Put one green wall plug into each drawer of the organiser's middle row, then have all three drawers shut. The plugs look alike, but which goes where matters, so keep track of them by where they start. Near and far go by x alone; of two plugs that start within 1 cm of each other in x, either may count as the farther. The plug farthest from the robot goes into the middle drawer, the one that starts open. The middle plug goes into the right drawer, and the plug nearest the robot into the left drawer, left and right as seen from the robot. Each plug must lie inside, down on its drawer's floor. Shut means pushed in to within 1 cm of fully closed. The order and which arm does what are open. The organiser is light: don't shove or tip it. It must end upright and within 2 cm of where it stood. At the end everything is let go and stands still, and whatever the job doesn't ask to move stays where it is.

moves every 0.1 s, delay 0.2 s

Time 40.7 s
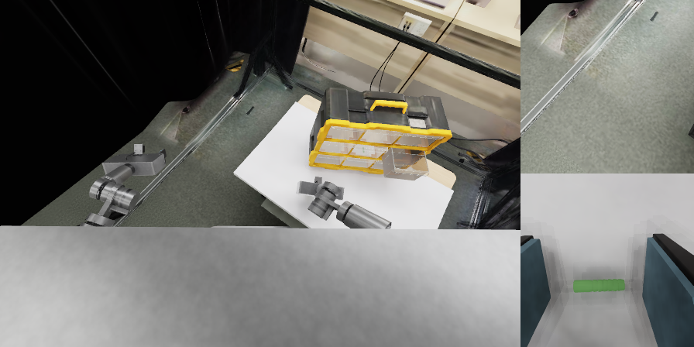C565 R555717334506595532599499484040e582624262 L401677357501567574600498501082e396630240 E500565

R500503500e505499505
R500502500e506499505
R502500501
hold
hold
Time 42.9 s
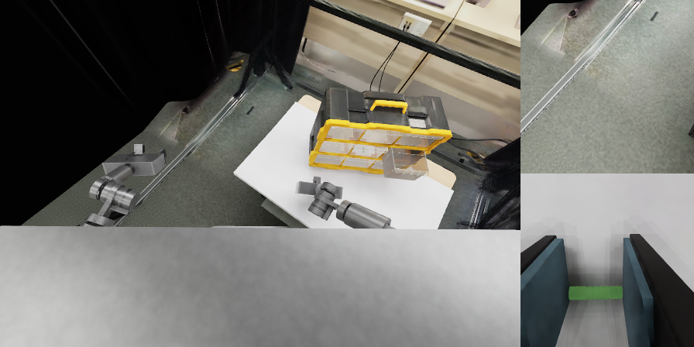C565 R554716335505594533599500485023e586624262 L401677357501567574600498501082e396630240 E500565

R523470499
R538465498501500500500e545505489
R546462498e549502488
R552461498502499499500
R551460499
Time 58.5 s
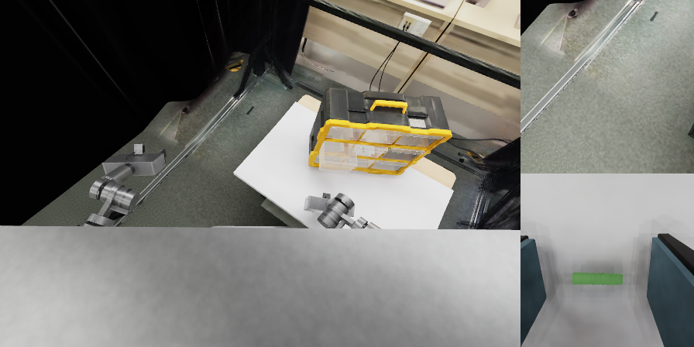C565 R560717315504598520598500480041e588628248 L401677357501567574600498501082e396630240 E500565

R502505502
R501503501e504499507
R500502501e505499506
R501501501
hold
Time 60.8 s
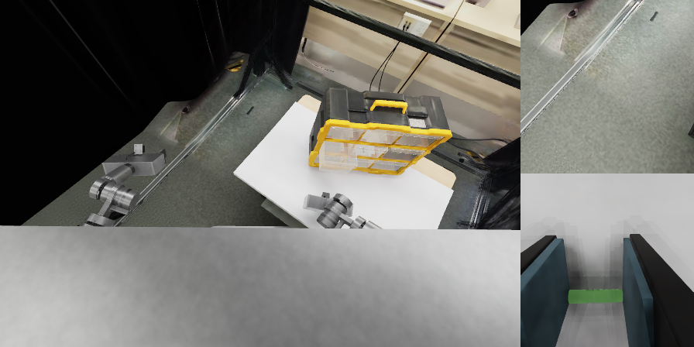C565 R560716316504598521598501478023e590628249 L401677357501567574600498501082e396630240 E500565

R503451507504497500500e515501498
R505446515505497500500e514500505
R508445525505497499500
R508445531506497499500
R508445534507497499500
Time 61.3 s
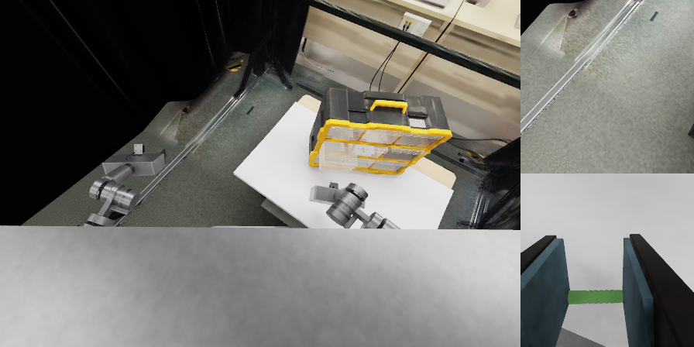C565 R562691321505596527598500482023e594627250 L401677357501567574600498501082e396630240 E500565

R508445534506497500500
R508452536505497500500
R508460538505498499500
R508479538503499499500
R507496539
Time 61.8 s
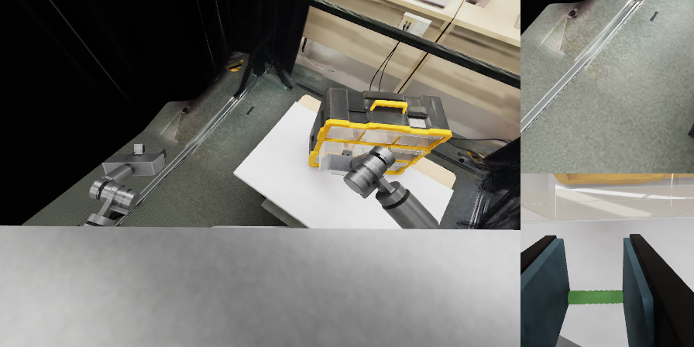C565 R567664341505593537599500487023e596623265 L401677357501567574600498501082e396630240 E500565

R506510529
R504518520
R503526510
R502528506
R501529503
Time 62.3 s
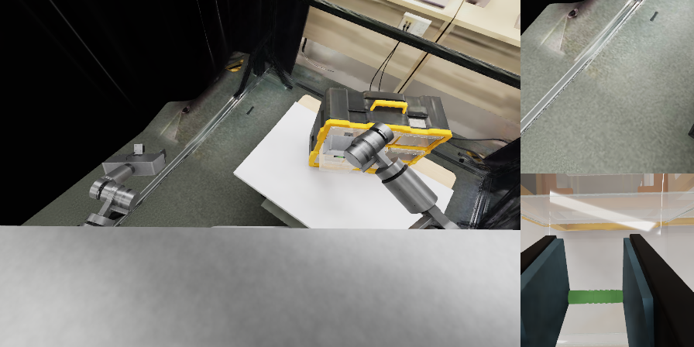C565 R569670352504593537599500488023e596620272 L401677357501567574600498501082e396630240 E500565

R501527503
R501520502
R501513502
R500506501
hold
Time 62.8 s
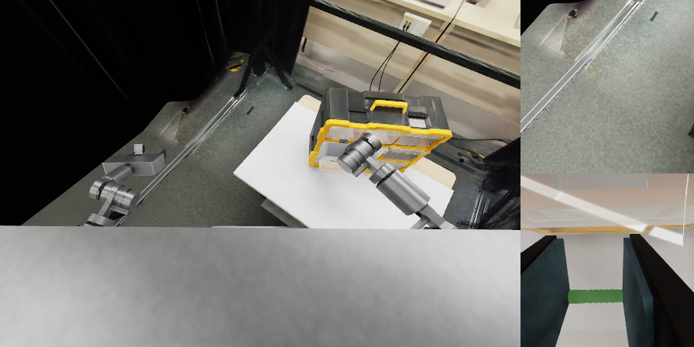C565 R570682354505593537599499487023e596620272 L401677357501567574600498501082e396630240 E500565

hold
hold
R500500500500500500514
R500501500500500500511
hold
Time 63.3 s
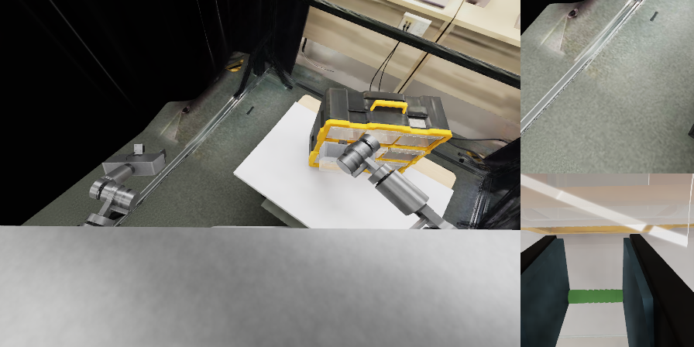C565 R570683354505593536599499487029e596620272 L401677357501567574600498501082e396630240 E500565

hold
hold
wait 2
R500493499
R500486497
R500474495501500501500
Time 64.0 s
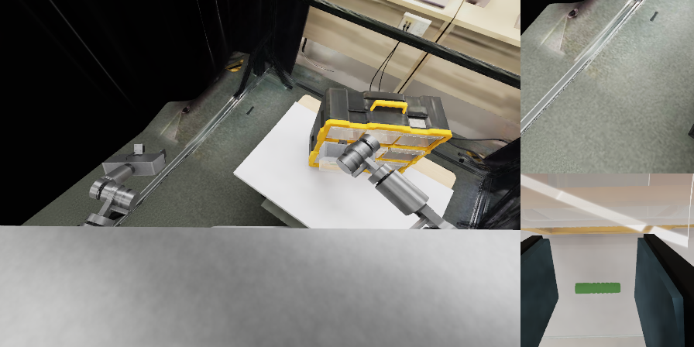C565 R570681354505593537599500488034e596621271 L401677357501567574600498501082e396630240 E500565

R499464493
R498465482503499500500
R496470471506499500500
R495488458509500499500
R494501451513500499500
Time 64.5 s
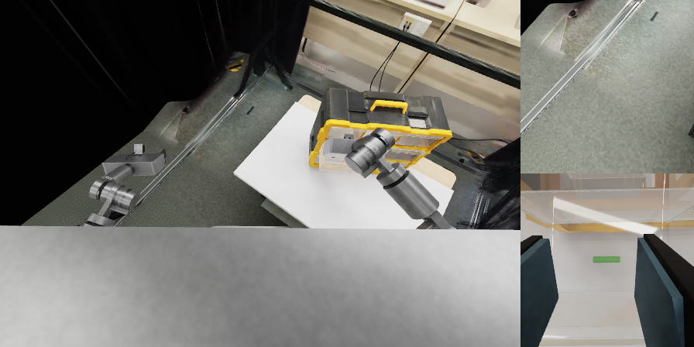C565 R568664344505590544599501488034e599623261 L401677357501567574600498501082e396630240 E500565

R496524460517499498500
R498541476521500497500
R502544495517500497500
R503540511513499497500
R505523524508500498500
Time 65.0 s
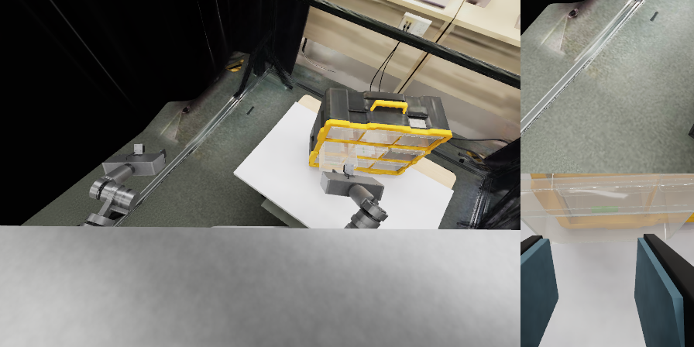C565 R567678334508570570599501487034e604628241 L402677358501567574600498501082e396630240 E500565

R504512528
R505503534
R504500535
R504499535e492498524
R504499536e492497524
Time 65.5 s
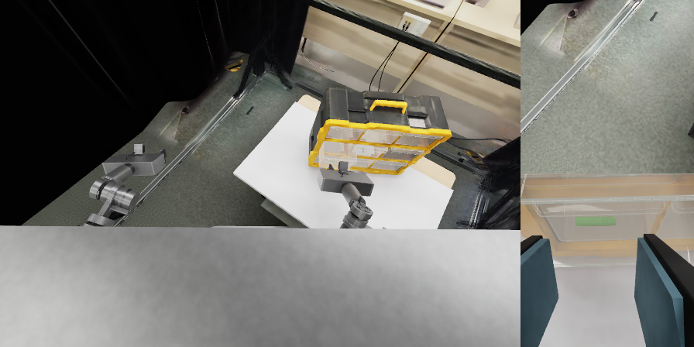C565 R570683350509567573599500487034e603627247 L401677357501567574600498501082e396630240 E500565

R503500530
R503499524
R502499515
R501499508
R500500503
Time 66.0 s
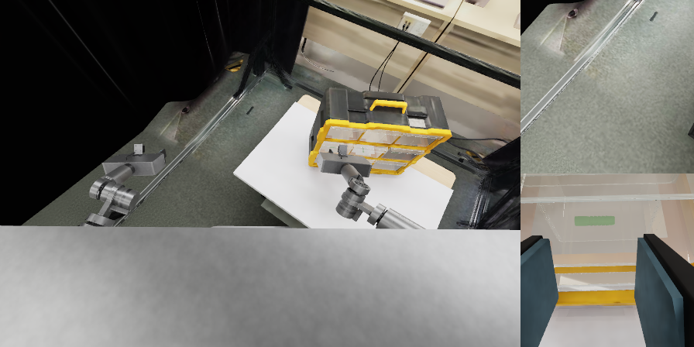C565 R572683361509567574599500487034e601626256 L401677357501567574600498501082e396630240 E500565

hold
hold
hold
R500499494
R499498487501499500500
R503493473504499500540
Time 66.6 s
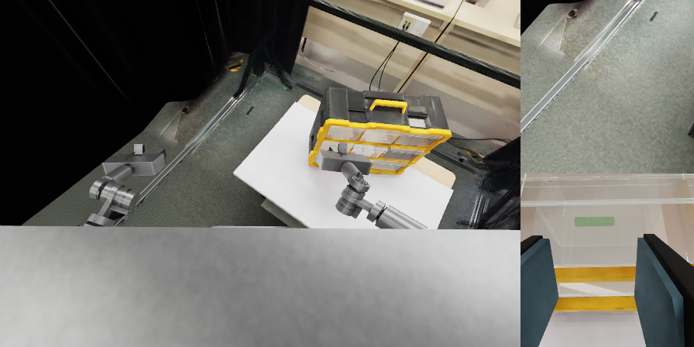C565 R571682362509567574599501488034e602626254 L401677357501567574600498501082e396630240 E500565

R510489461506500499540
R521483455510500498533
R528477453513500498514
R533476450514500498500
R534475451515500498500
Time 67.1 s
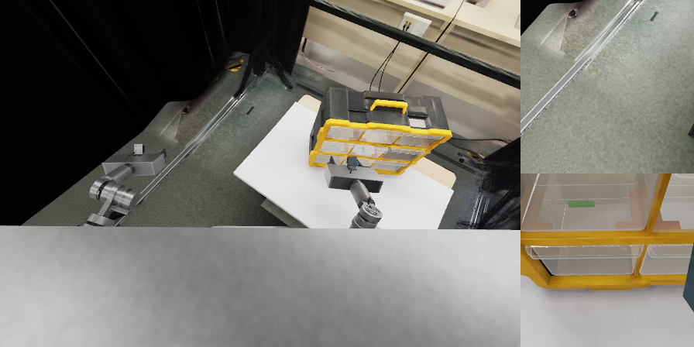C565 R580672340510551585599500488081e613625233 L401677357501567574600498501082e396630240 E500565

R534477453515500497500
R532477455515500497500
R522484467510500498500
R514491478506500498500
R507495490
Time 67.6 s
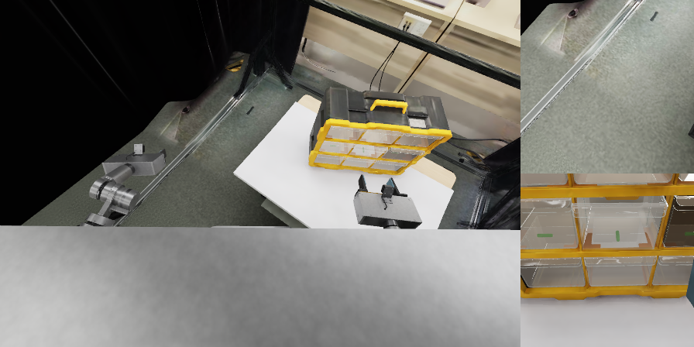C565 R594660320512528595599500488081e627617213 L402677357501567574600498501082e396630240 E500565

R502500497
hold
hold
hold
hold
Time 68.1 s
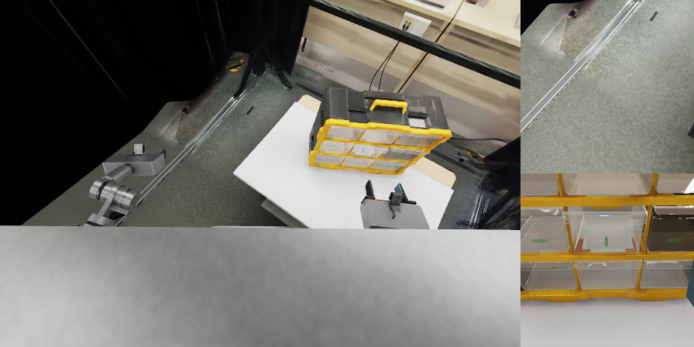C565 R595659318512526596599500488081e630615210 L401677357501567574600498501082e396630240 E500565

hold
hold
hold
hold
hold
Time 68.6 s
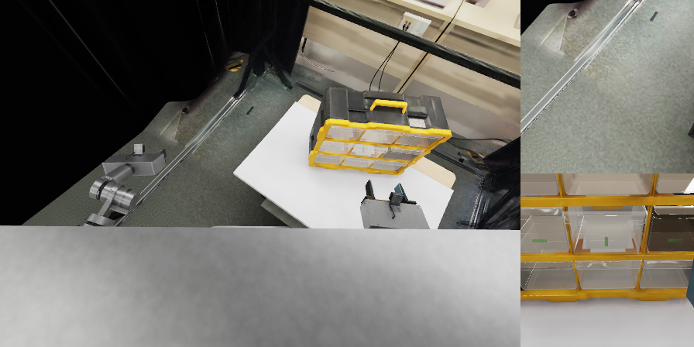C565 R595659318512526596599499488081e630615210 L401677357501567574600498501082e396630240 E500565

hold
hold
hold
hold
hold
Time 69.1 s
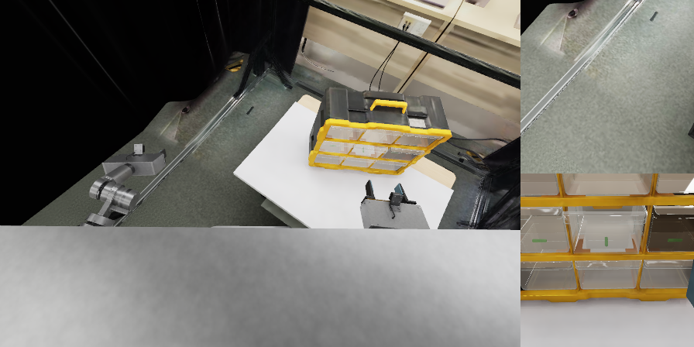C565 R595659318512526596599499488081e630615210 L401677357501567574600498501082e396630240 E500565

done
